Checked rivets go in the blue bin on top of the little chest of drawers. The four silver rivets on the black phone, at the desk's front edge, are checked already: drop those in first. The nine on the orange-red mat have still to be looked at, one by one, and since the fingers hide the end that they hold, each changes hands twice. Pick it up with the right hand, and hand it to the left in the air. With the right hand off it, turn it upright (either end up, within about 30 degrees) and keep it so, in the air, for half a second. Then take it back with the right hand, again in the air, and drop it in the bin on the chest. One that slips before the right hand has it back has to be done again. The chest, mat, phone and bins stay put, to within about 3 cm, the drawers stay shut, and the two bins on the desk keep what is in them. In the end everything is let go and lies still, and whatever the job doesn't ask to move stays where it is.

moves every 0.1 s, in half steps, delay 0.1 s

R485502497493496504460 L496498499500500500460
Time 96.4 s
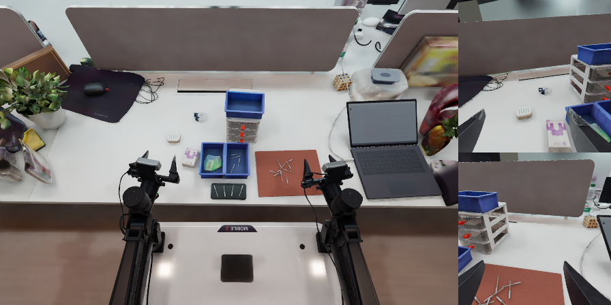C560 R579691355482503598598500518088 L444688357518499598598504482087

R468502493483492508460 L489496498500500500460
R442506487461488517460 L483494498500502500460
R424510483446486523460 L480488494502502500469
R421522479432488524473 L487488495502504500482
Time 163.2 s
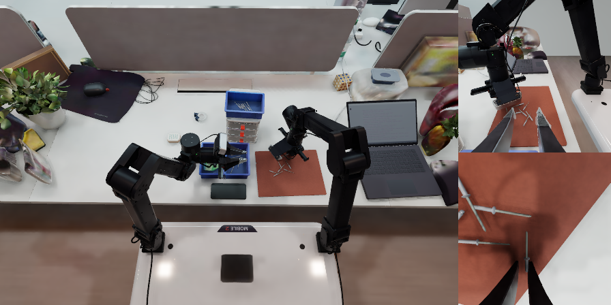C560 R566733381501600497453503588013 L517691356600501499499498400021

R497506507502504501487
R502506500
R503506497
R501488494
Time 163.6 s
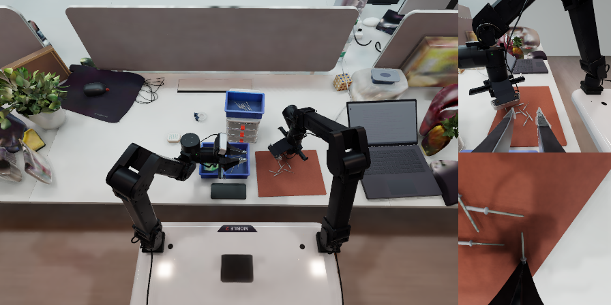C560 R565733382500600499453501588002 L517691356600501499499498400021

R500470492
R495440477498526509499
R487414470501550520499
R479416462495574532499
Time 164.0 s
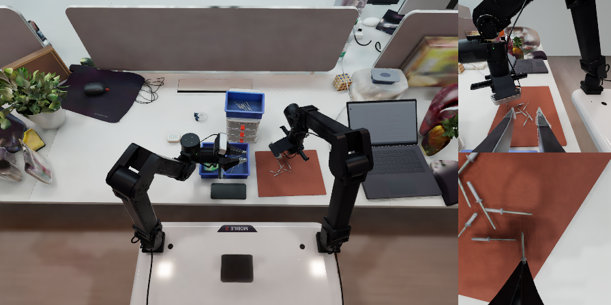C560 R565726379497600498462501593002 L517691356600501499499498400021

R477430456488588538499
R477440454480594539499
R474444457477594542499
R474448457471592542499 L515500501478500501500
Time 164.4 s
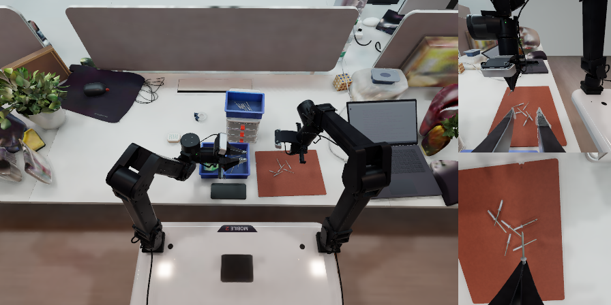C560 R562714371474597498516507599002 L517691356600501499499498400021

R474448459467592543499 L531500501453500501500
R474448457459588542499 L556498503416498501500
R472446457455586543499 L573496504387498502500
R471446453448580543499 L579496504373496503500
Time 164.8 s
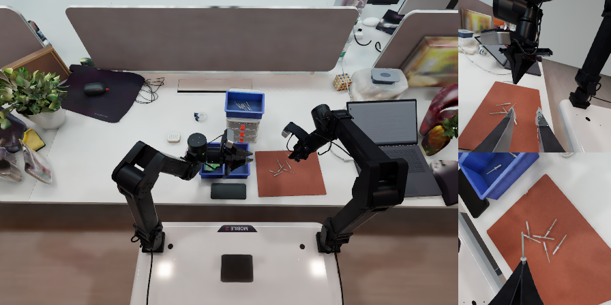C560 R558704361448585499565541564002 L527692356600501497498454411021

R470444450443578544499 L578498507369496504500
R470448450444566540499 L576498507371496503500
R472448451448556535499 L575498505375496502500
R477460464463538525499 L557496505404496502500
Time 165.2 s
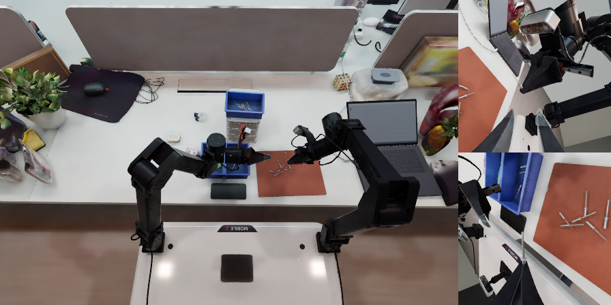C560 R554697352431572499571568519002 L540692356600502498501407463021

R484470475475524518499 L538496505432496499500
R489482490490512511499 L518494506465496498500
R493488497497506507499 L507492504487498499500
R495490503 L503488503
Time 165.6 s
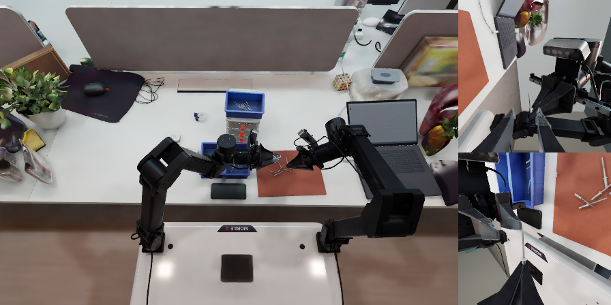C560 R552693347425566499566575497002 L546693356600503499503400502021

R495490505 L503490503
R495492505 L503492503
R497492505 L503490503
R497492503 L500492502
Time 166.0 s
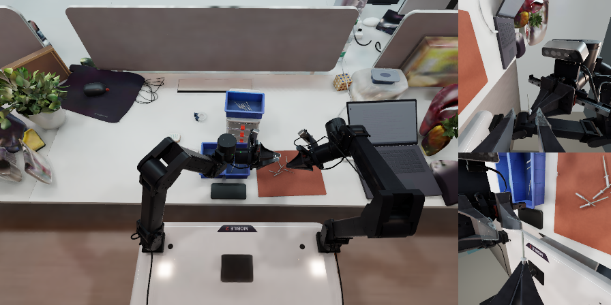C560 R552693347424565500565576497002 L547693357600503499503400502021

R499494502 L500496500
L500496500
L500496500
L500496500
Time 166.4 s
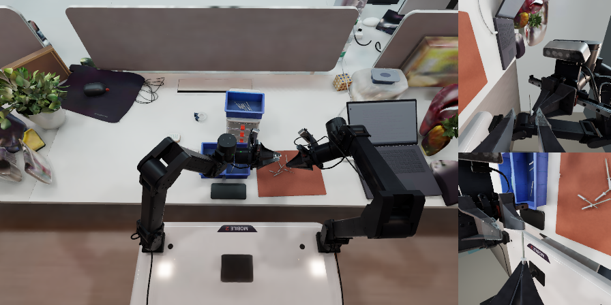C560 R551692348424565500565576497002 L547693357600503499503400502021

hold
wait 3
L510500500
L520498499
L531502499
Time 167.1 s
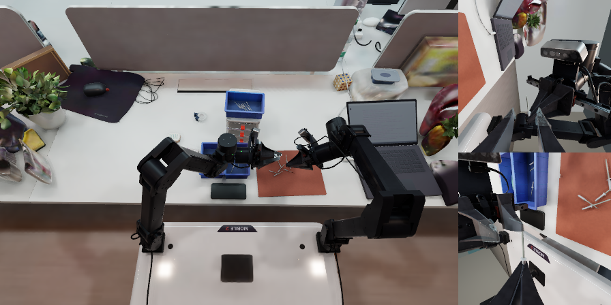C560 R551692348424565500565576497002 L548691357600501499501400501021

L537510500
L529512501
L518512500
L509512502497500503479
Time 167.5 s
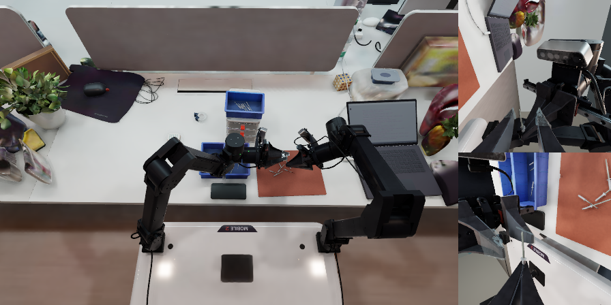C560 R551692348424565500565576497002 L554690356600501499501400500021

L504512501497500503479
L502508500498500500492
R501504498
R501504498500500498521
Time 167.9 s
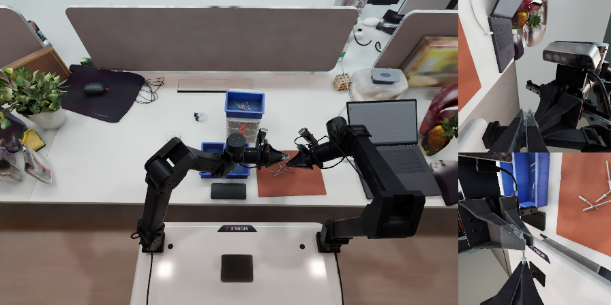C560 R551692348424564501564576498002 L554692357600502500502400502001

R501502498500500498521
R512502499513496503513 L502504500
R523500501527492508500 L500506502
R528498504557488514500 L500502502523500501500
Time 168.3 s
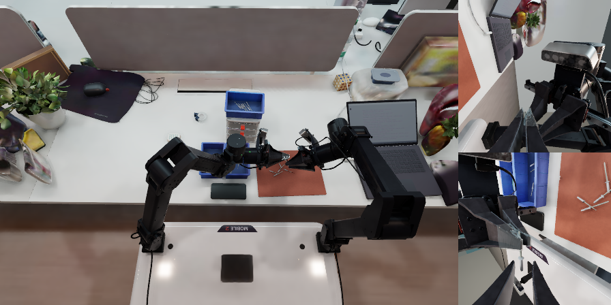C560 R553692348423564503564577502021 L554692356600501499501400502001

R524498507582484518500 L500502500545500500500
R517502512595484513500 L498502500580500500500
R512506516600486506500 L498502500605500500500
R506506519602492497500 L498502500619500501500
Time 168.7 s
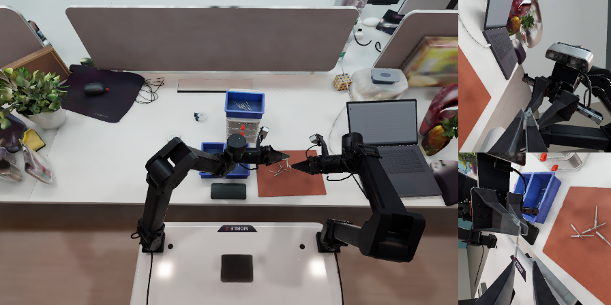C560 R558695348417549528556567548021 L554692356600502499501409459001

R503508522603496491500 L498502500623500500500
R499506523598502481500 L498498500625500498500
R497506523594506478500 L498496500625500498500
R499502523569508480500 L498494500602500499500
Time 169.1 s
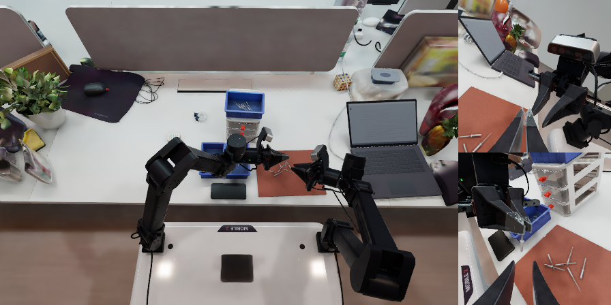C560 R558699350421534551560528575021 L554693356600502499500455411001

R501498520548508485500 L500496500580500500500
R501494514525506492500 L500496500545500500500
R502494510512504497500 L500498500518500500500
R504494507
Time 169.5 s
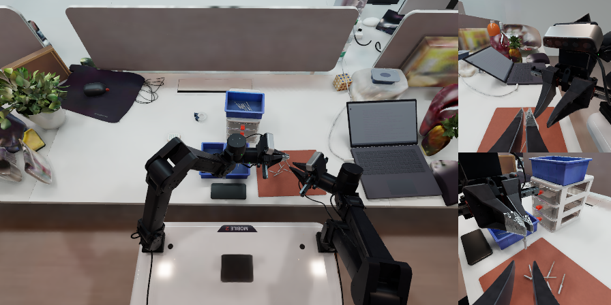C560 R558700352425525561563502577021 L554693356600502499499497400001

R501496506
R501496504
R503496503
hold
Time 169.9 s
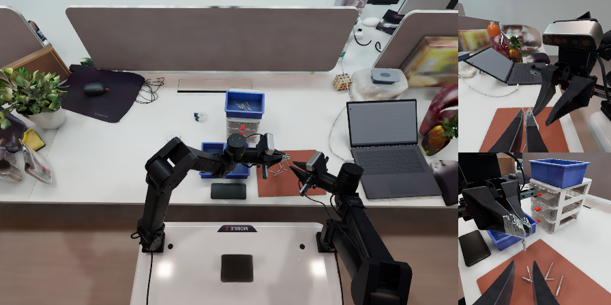C560 R558699352425525562564501577021 L554693357600502499499498400001

hold
R490502509
R481504515
R474506520
R471506523
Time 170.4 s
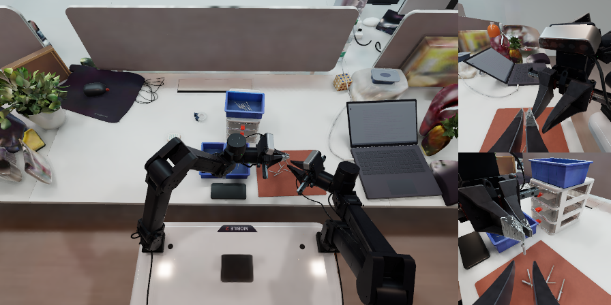C560 R555700354425525561563501577021 L554692357600502499499498400001

R478504520
R487500515
R494498508502502500479
R497498505500502500479
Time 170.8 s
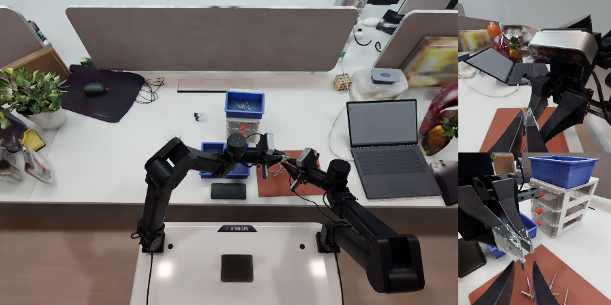C560 R551701357425525562564501577014 L554692357600502499499498400001

R500498502500500500492
hold
L500500500500500500522
L498500500500500500522
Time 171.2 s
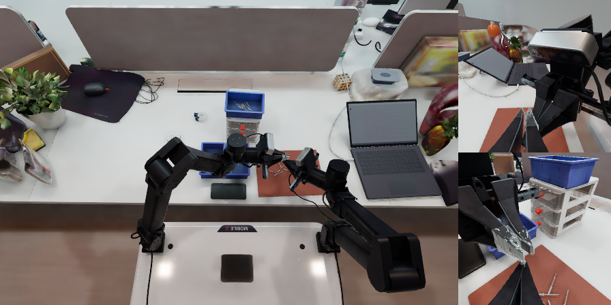C560 R551701357426525562564501577002 L554692357600502499499498400005

L465500500500500500514
L430502500
R489494513500502498499 L389500501
R479488525497502497499 L367500500
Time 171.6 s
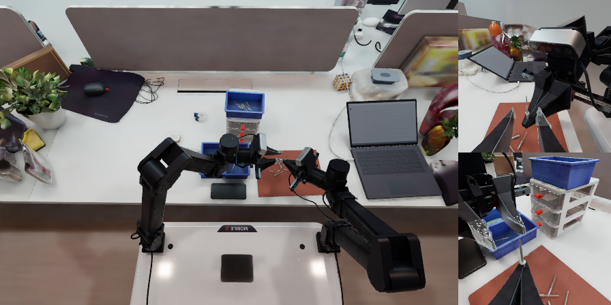C560 R550701357425525561564501577002 L545692356600503500500497400022

R465466553491510490499 L370498497
R451450573486514485499 L386500494
R446440584481520480499 L422502491
R448444584474524477499 L451504493
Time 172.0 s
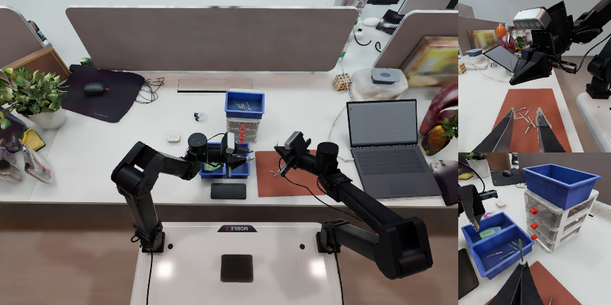C560 R542692369430533563566499575002 L522691357600501501501498400022

R447444582472524476499 L478504495
R449448580470524476499 L490504494
R447452582470524476499 L497504497
R447456582470524476499 L497504497
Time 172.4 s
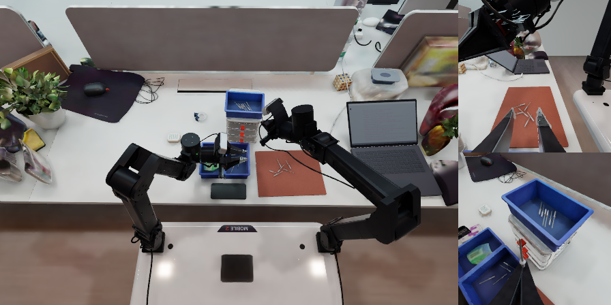C560 R529678386443552564575500566002 L518691357600501500500498400022

R444476585472522478499 L498504499
R440492588473520480499 L497504497
R450532575478516485499 L498504499
R464560556485512489499
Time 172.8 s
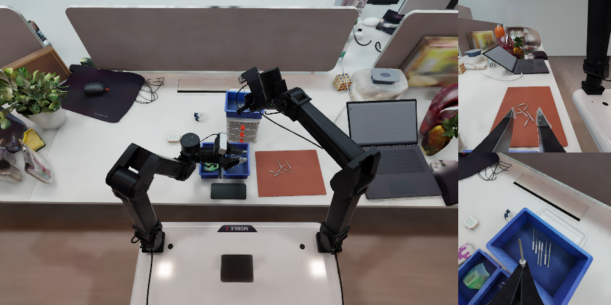C560 R515672405458568560582500557002 L517691356600501499499498400022

R481556533492508494499
R492536518
R498506511
R500498508
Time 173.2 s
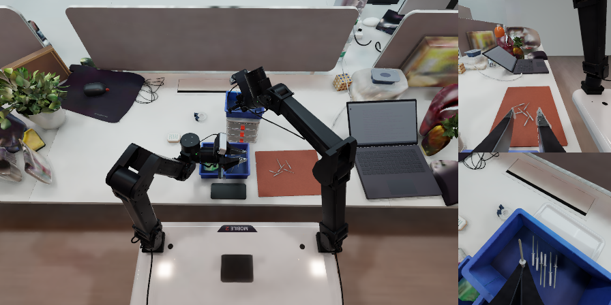C560 R511682410462573557584500555002 L517691356600501499499498400022

R503498503
R503498503
R503498503
R503498503
hold
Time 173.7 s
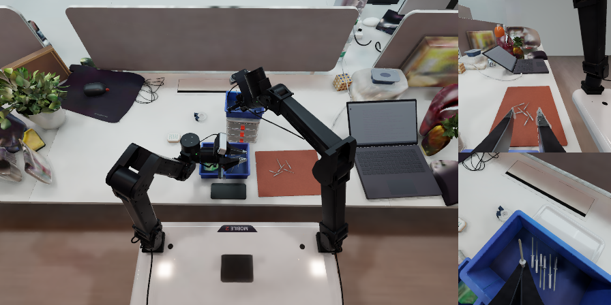C560 R511682411463572558584500554002 L517691356600501499499498400022

hold
hold
hold
R500498500500500500514
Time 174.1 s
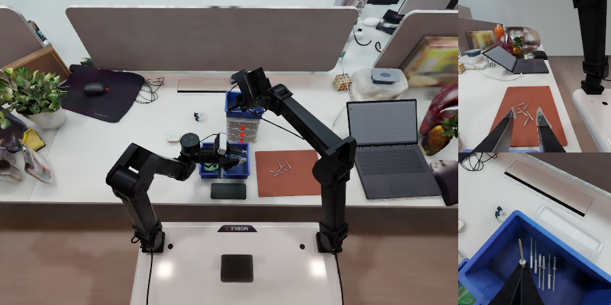C560 R511682411463572558584500554002 L517691356600501499499498400022

R500496500500500500513
R508482492500500500508
R517468486
R550460460493500496500
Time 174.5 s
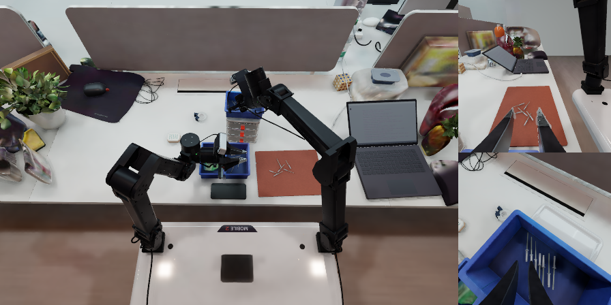C560 R512681410463572558584500554013 L517691356600501499499498400022

R580460436484502493500
R600490419473504488500
R607522413465504483500
R602552411461504480500
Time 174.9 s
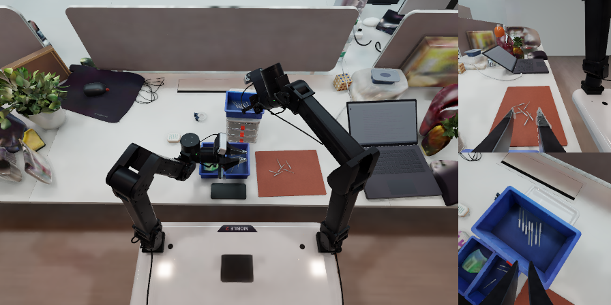C560 R526674399468579552586501551013 L517691356600501499499498400022

R599562411461504480500
R594572417461504480500
R590578420459504481500
R583588425461506480500
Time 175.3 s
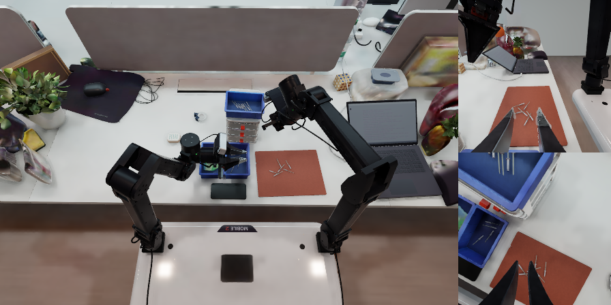C560 R545686383481593532589502546013 L517691356600501499499498400022

R576594429461506480500
R568604437464504480500
R563612442467504481500
R546608461474504485500
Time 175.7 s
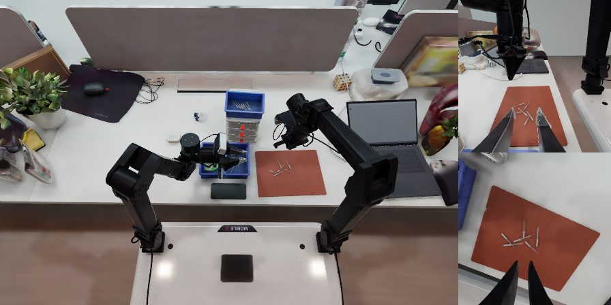C560 R559704370494599510591502542013 L517691356600501499499498400022

R533602474481504488500
R517574486490500492500
R508548492495500497500
R505524497
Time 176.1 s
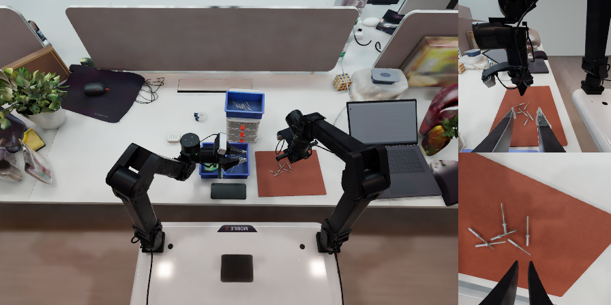C560 R565721366501600500592499540013 L517691356600501499499498400022

R505512495
R503506493
R502506491494498499500
R504506491494498499500
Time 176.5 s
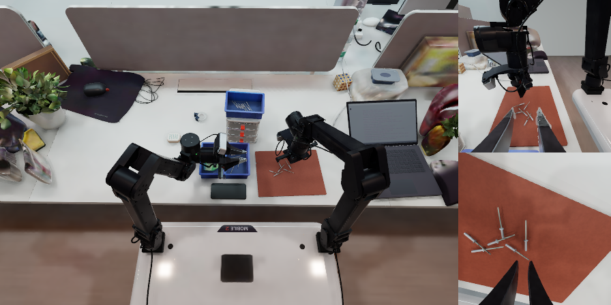C560 R565722366500600501592499539013 L517691356600501499499498400022

R504504491
R502502491
R501502494
hold
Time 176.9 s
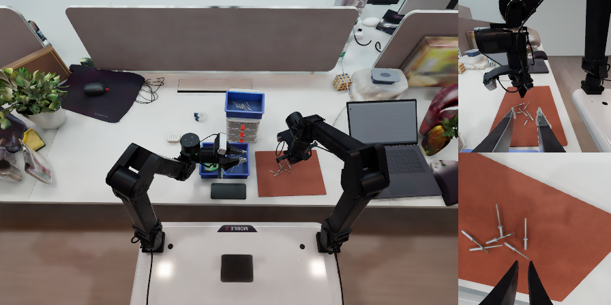C560 R565723365501600499592500540013 L517691356600501499499498400022

hold
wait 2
R500510500500502500500
R498522500500504500500
R498534500
